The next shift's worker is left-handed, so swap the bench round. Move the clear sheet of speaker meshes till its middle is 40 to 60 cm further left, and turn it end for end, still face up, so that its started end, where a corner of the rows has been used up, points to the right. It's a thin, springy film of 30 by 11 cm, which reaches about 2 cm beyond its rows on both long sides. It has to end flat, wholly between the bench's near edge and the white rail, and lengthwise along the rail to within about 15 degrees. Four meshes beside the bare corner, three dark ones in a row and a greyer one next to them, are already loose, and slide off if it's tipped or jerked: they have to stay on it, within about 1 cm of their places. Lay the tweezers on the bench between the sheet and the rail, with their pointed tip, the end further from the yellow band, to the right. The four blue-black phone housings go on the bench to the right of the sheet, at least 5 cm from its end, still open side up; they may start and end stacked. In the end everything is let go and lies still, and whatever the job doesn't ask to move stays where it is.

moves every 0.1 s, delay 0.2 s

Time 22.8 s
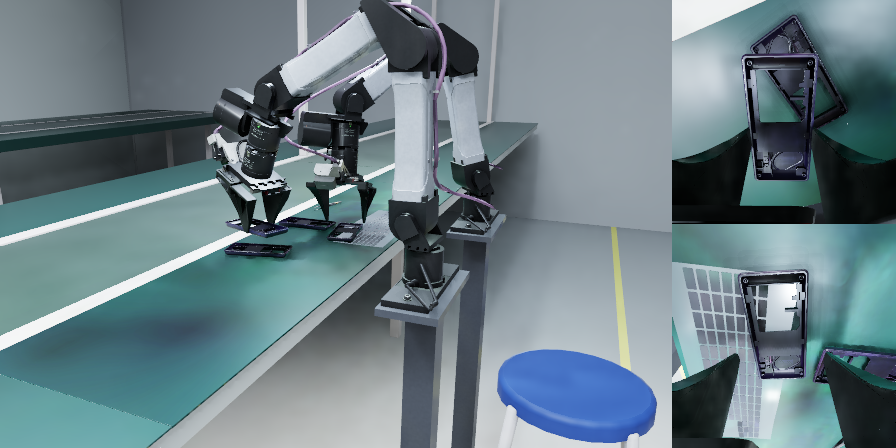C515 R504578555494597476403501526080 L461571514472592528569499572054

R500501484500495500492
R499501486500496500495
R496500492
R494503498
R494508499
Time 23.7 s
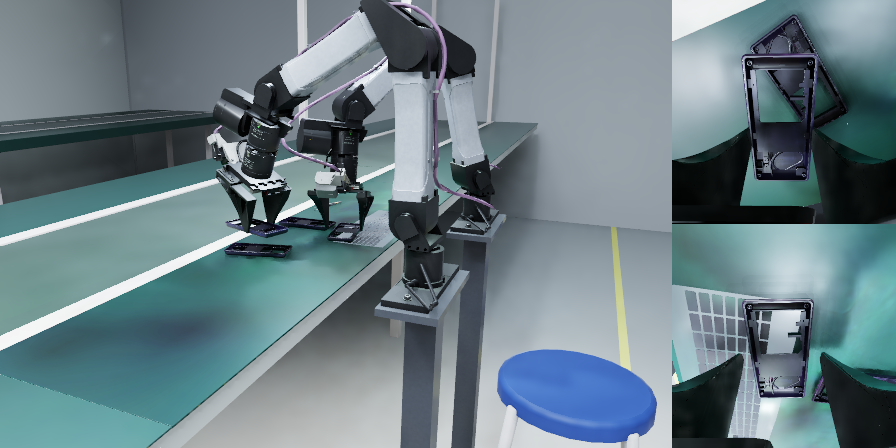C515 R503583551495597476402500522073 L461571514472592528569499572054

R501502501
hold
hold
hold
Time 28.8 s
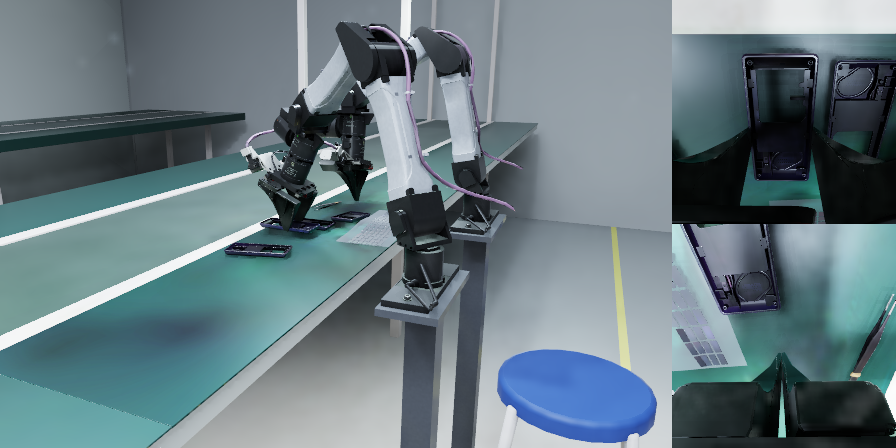C515 R511578609492597478412504548000 L473582558462591518540499592054

L505509492497500498490
L505508492497500498490
L505508492497500498490
L504507492497500498490
L503505494
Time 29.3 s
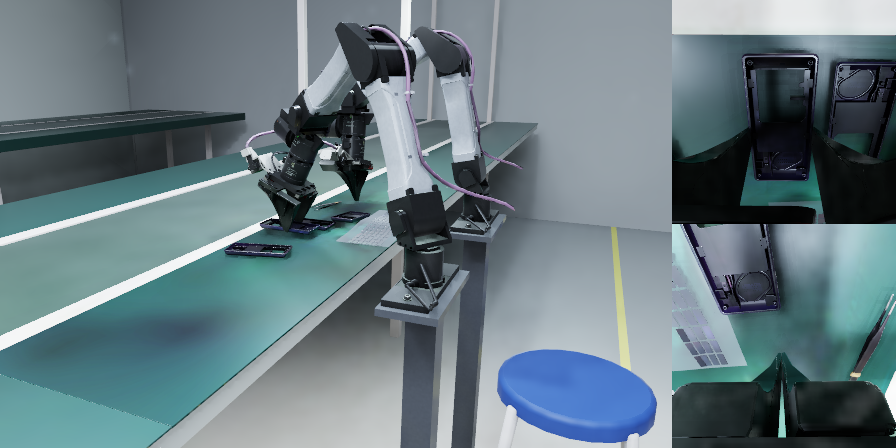C515 R511578609492597478412504548000 L473583558462591517540499592054

L502503496
L501502497
L501501498
hold
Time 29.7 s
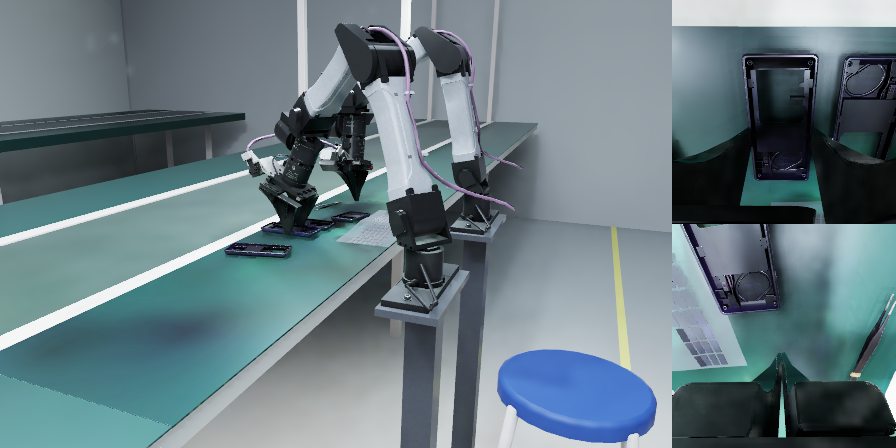C515 R511578609492597478412504548000 L474584557463591516540500592054

hold
hold
hold
R499500500500500500540 L500497500500500500515
R499500500500500500540 L500495500500500500515
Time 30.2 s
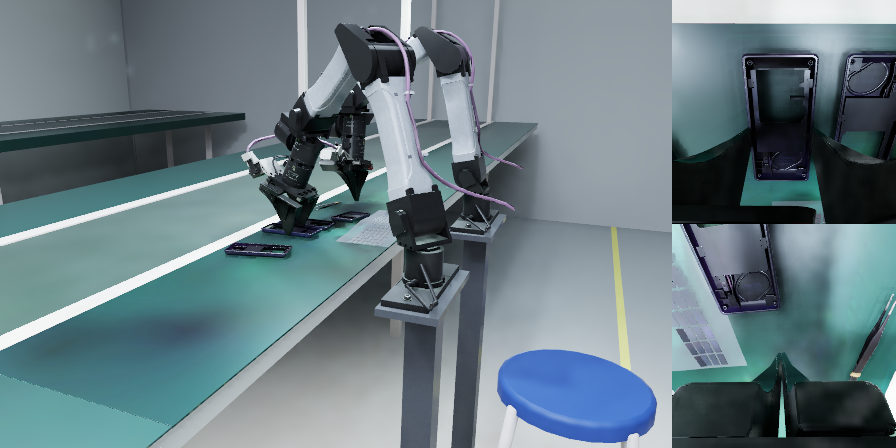C515 R511578609492597478412504548000 L474584556463592515540501592054

R499500500500500500529 L498481502501500501513
L496466505
L493456510504500503500
L489449517508500505500
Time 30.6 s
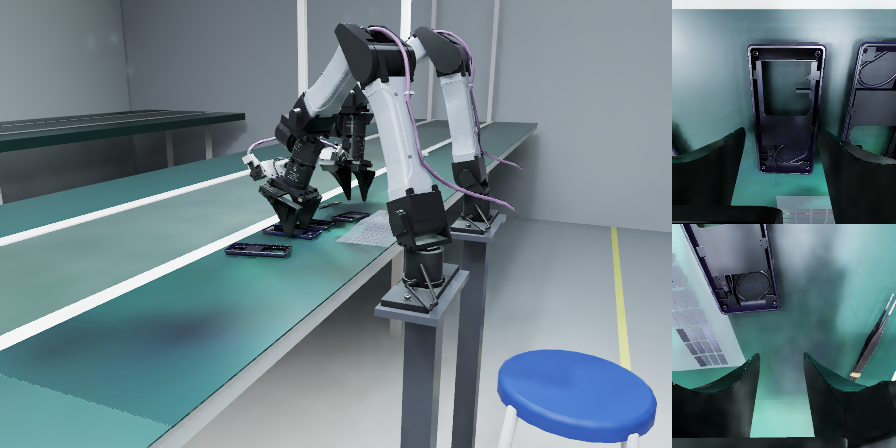C515 R511578609492597478412504548042 L476585553466593511540504592067

R498489487500498501538 L485455504508498506500
R496478474500497501538 L481462491508496506500
R493476452500494503522 L473468465508491505512
R489479436500493504500 L468476439506487504512
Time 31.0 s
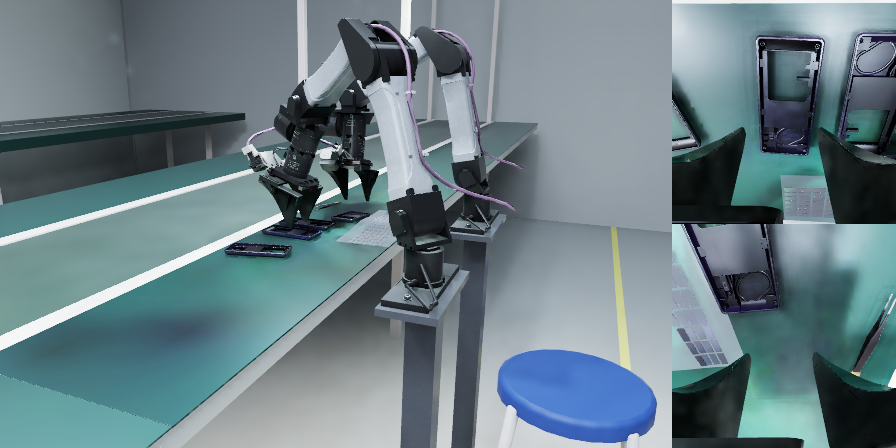C515 R511577608493597478412504547069 L476578553467594510539505592067

R494498441498495502500 L468485430504487503507
R501515454497498498500 L471489435504489503500
R509527475498501495500 L479497454505494503500
R513531487499502494500 L485502469505497503500
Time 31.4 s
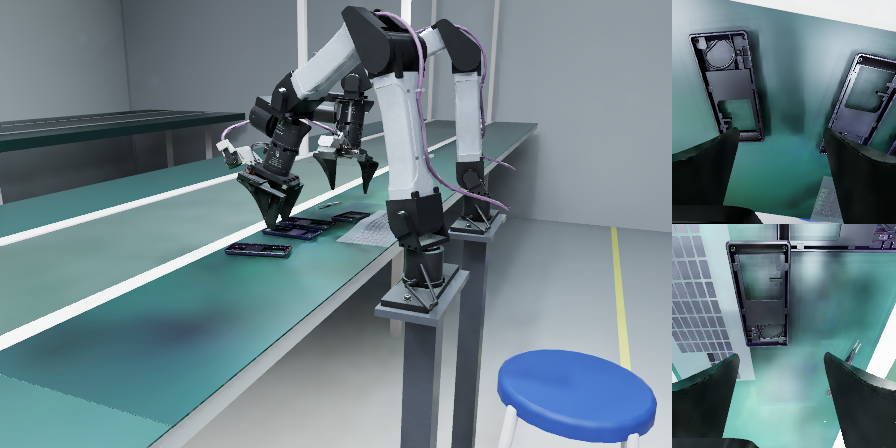C515 R505570590487597478407496537080 L466575532463593505523504597079

R514528492499502494500 L492506487504501503500
R514525494499502493500 L496506498504503502500
R514521494499501493500 L497502503504503502500
R513519494499500493500 L497501504504502502500
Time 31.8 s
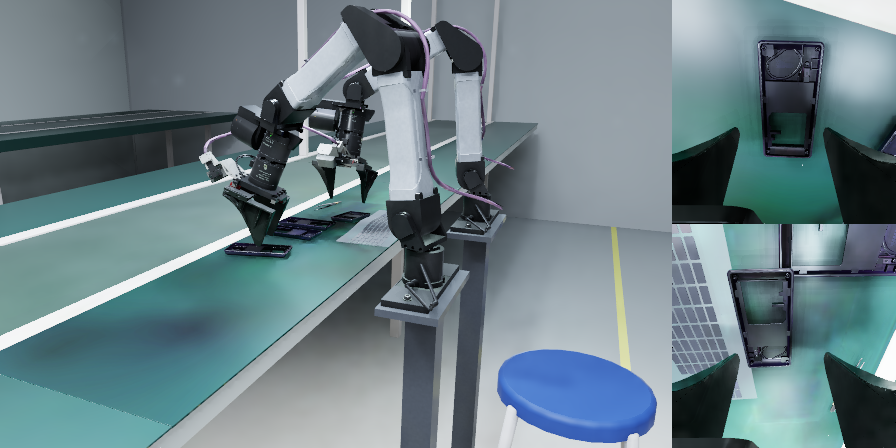C515 R505574587485596477408495538080 L462579521462592503516504599079

R514518494499500492500 L497499503503502502500
R513518494499500493500 L498497503503501501500
R513518494499500493500 L497496503503501501500
R513518494499500493500 L497495503503501501500
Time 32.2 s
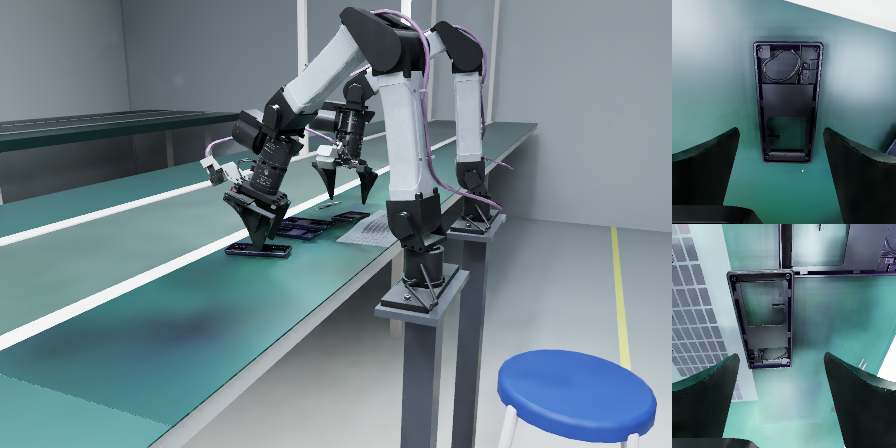C515 R505574587485596477408495539080 L462581521461592504517503598079

R511514495499500494500 L497495503503501501500
R506507498500500496500 L497495503503501501500
R502503499 L497495503503501501500
L497495502
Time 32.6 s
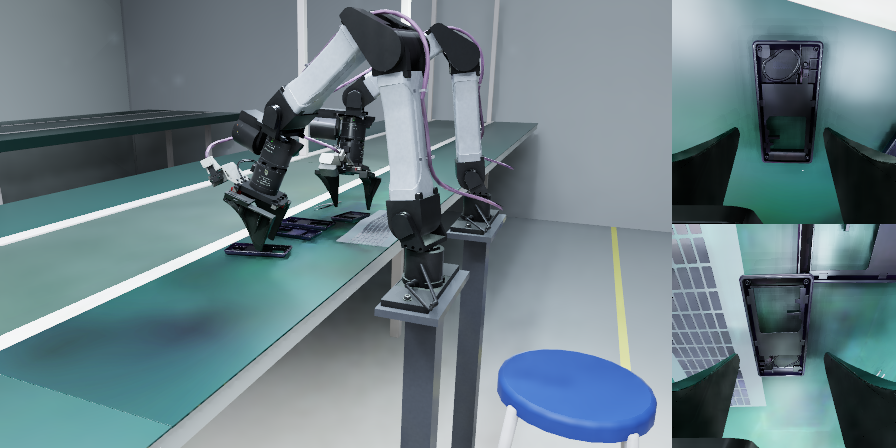C515 R508578586490597476408500539080 L463581521461592504518503598079

L498496502
L498496502
L499496501
L499496501
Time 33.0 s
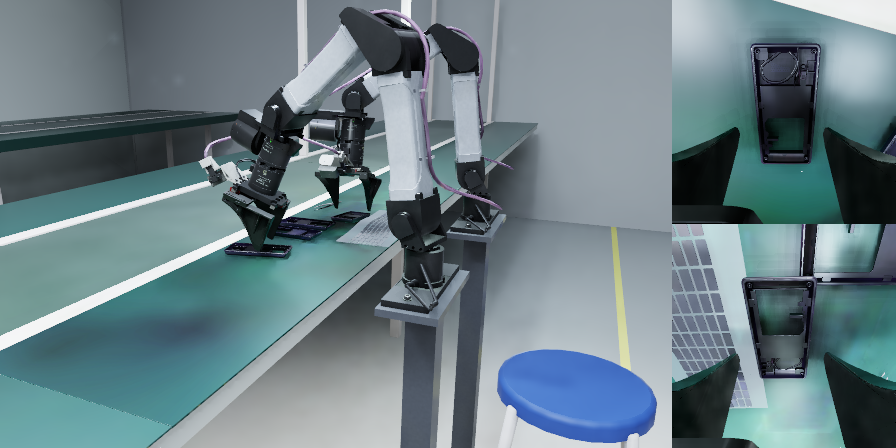C515 R508579585491597476408501539080 L462581521462592506518501598079

L499496501
L499497500
hold
hold
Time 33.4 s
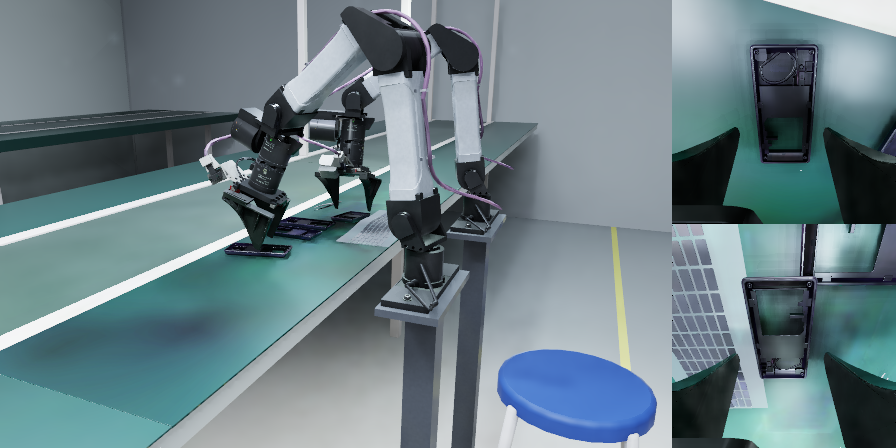C515 R508579585491597476408501539080 L462580522461592507518500598079

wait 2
R498500497500500501491
R497501493500500501491
R498507494500500500494
R499512497
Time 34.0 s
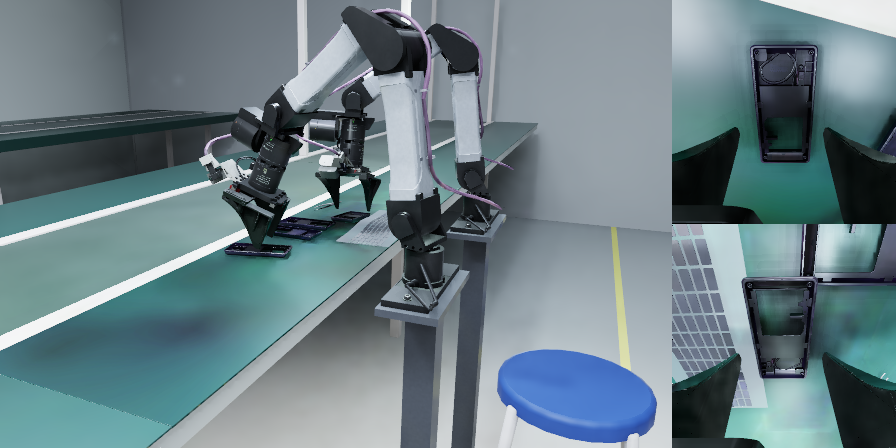C515 R508579585491597477408501539075 L462580522461592507518500598079

R502514500
R504513500
R502509500
R502505500
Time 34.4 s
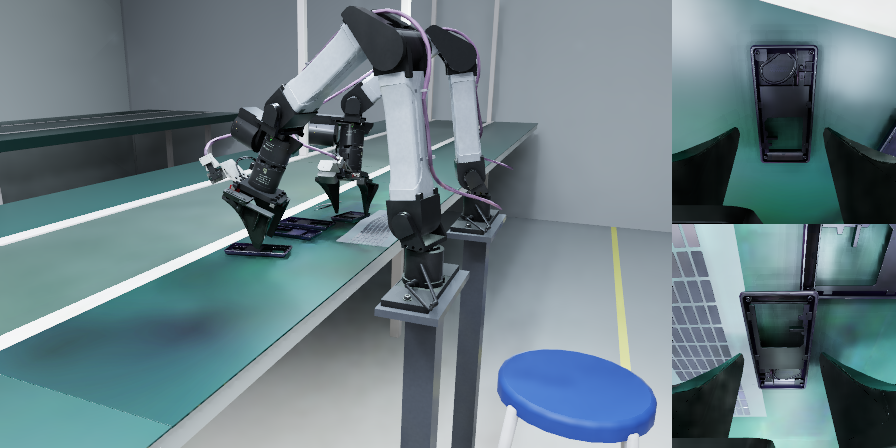C515 R507582584491597477408501538072 L462580522461592507518500598079

R501503500
R501503500
R501502500
R501502500
R501502500
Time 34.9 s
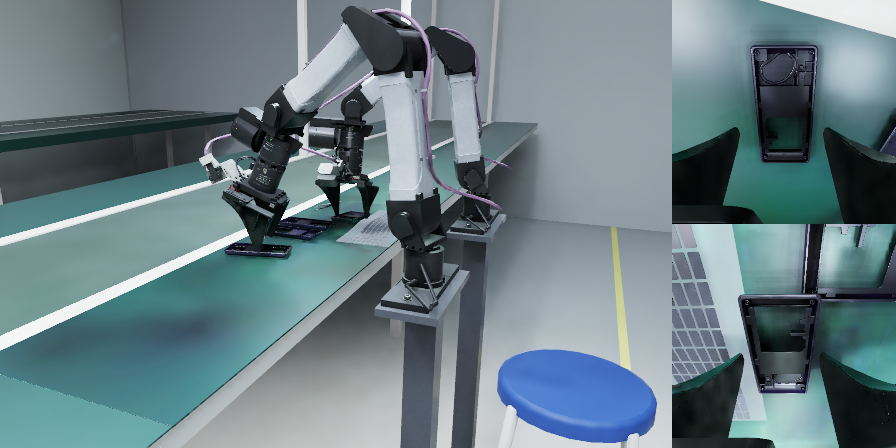C515 R508583584491597477408501538072 L462580522461592507518500598079

hold
hold
hold
hold
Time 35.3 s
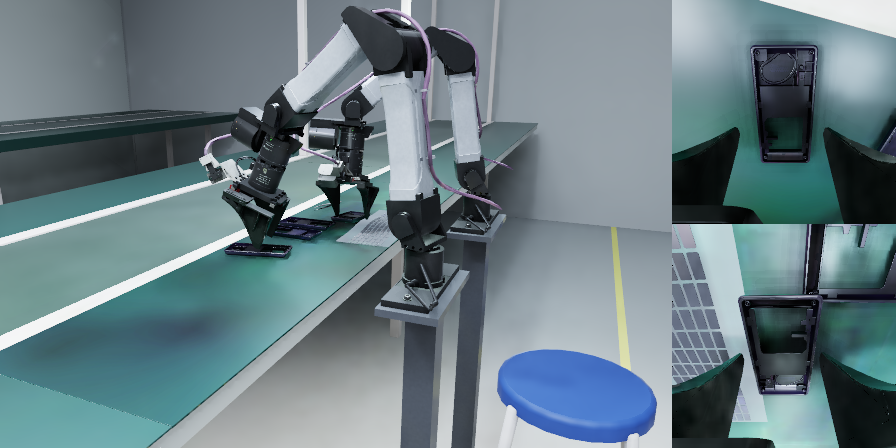C515 R508584584491597477408501539072 L462580522461592507518500598079

R500500500500500500460
R500500500500500500460
R500500500500500500460
R500500500500500500460
R500496500500500500460
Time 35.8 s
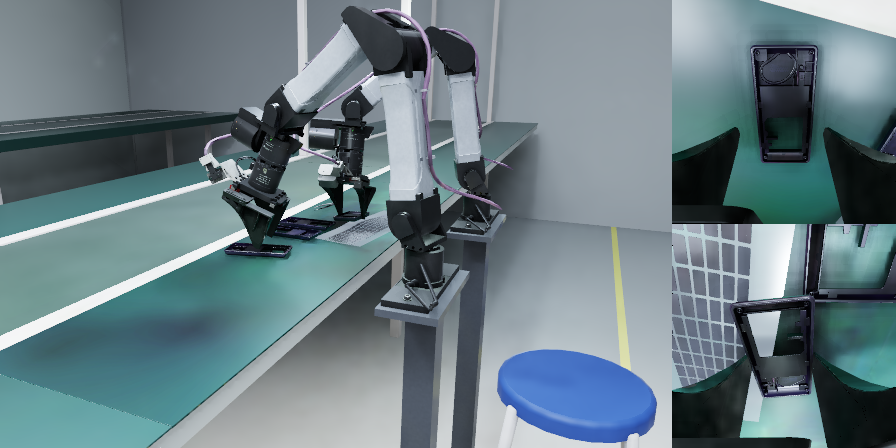C515 R508584584491597477408501539056 L462580522461592507518500598079

R500492500
R499489504
R497486507
R494486507
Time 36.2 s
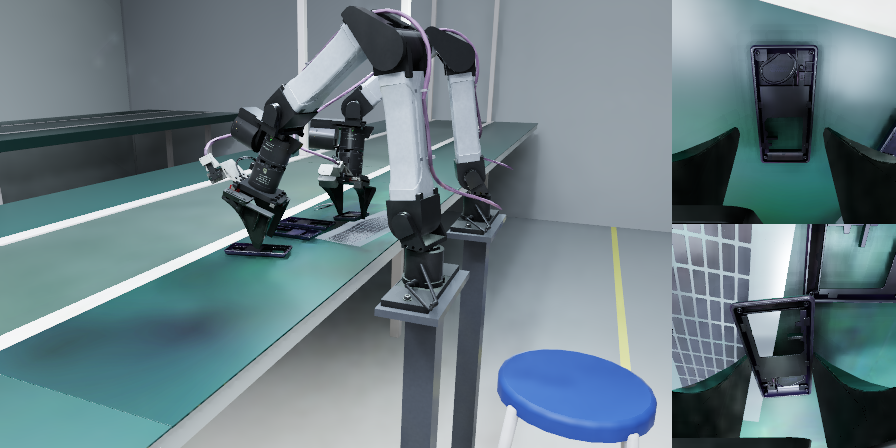C515 R508584584492597477408502539056 L462580522461592507518500598079

R489486506500499505490
R488486506500499505490
R488486505500500505490
R488486505500500505490
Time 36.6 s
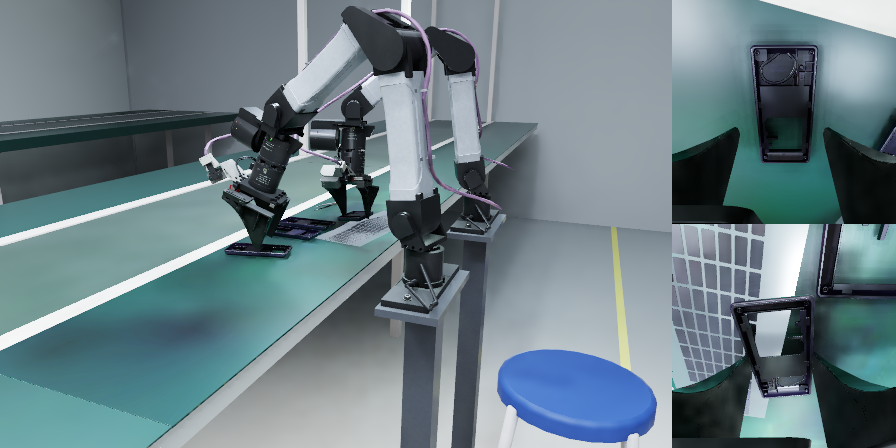C515 R510583584495597477408505539056 L462580522461592507518500598079

R488487505500500505490
R490489504500500505490
R494492501500499503490
R497494500
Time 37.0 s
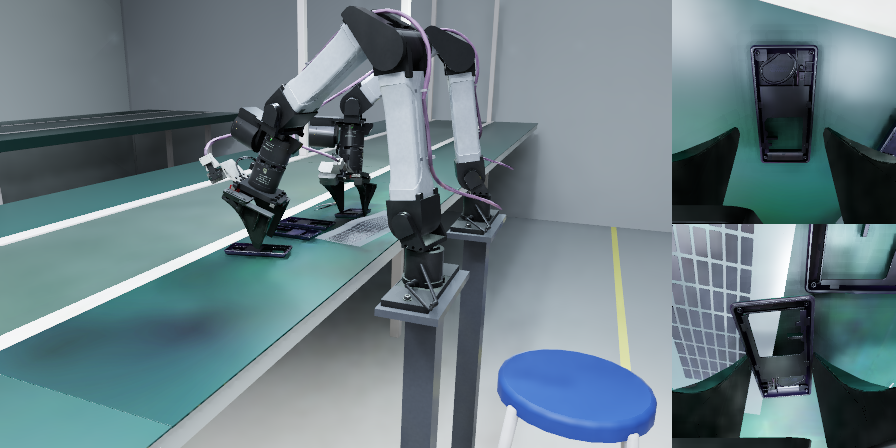C515 R508582585493597477408503539056 L462580522461592507518500598079

R497495500
R498497499
hold
hold
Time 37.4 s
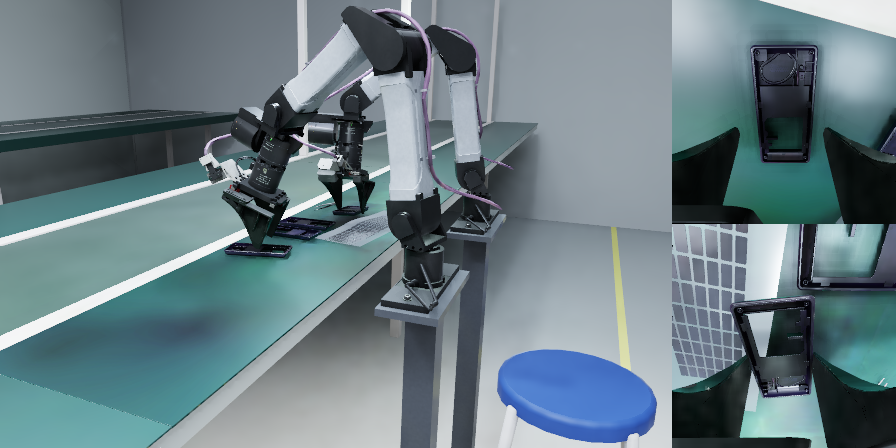C515 R507580585491597477407501538056 L462580522461592507518500598079

hold
R501499510501502500490
R502499520502504500490
R504500543505507499490
R506502559507508498490
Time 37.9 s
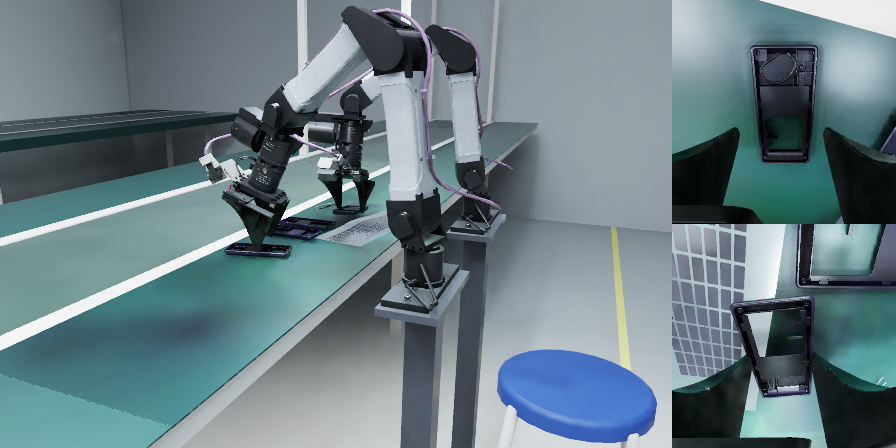C515 R507580587491597477408501539056 L462580522461592507518500598079

R506506565509508497490
R508512562509506495490
R509517546507503494490
R509517534505502494490
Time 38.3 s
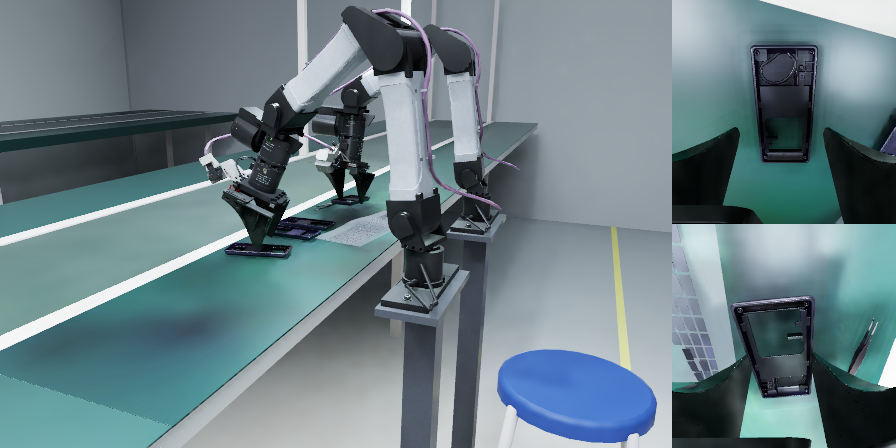C515 R507578605486598483414496550056 L462580522461592507518500598079

R506518519504500495490
R504520510503499495490
R503520505502499495490
R506519503501500495490
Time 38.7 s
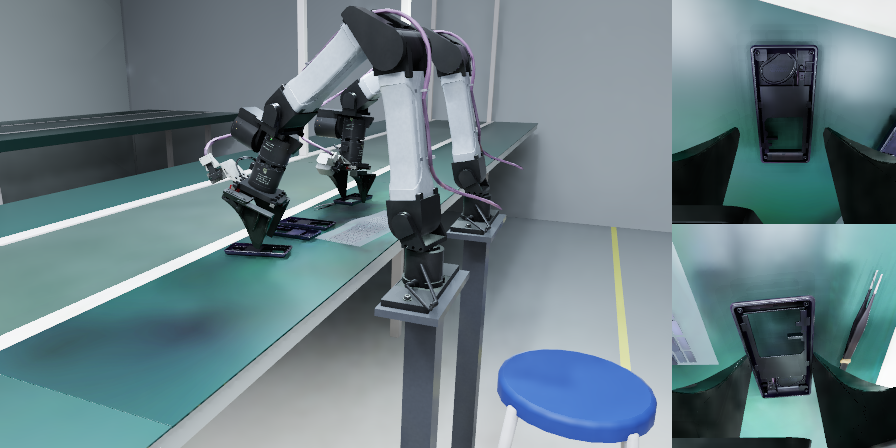C515 R509580615488599488415496553056 L462580522461592507518500598079

R506517502500500495490
R507516501500500495490
R508515501500500495490
R508515501500500495490
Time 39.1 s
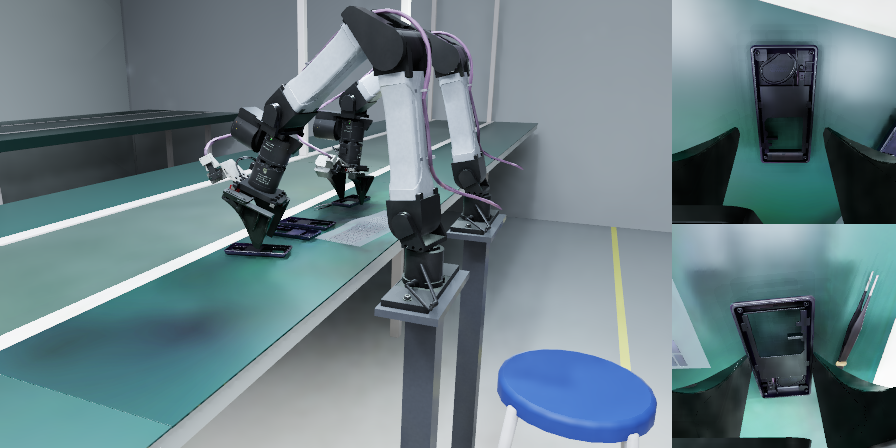C515 R508581615487599489415495552056 L462580522461592507518500598079

R508515501500500495490
R508513500500500495490
R507509499500500496490
R506506499
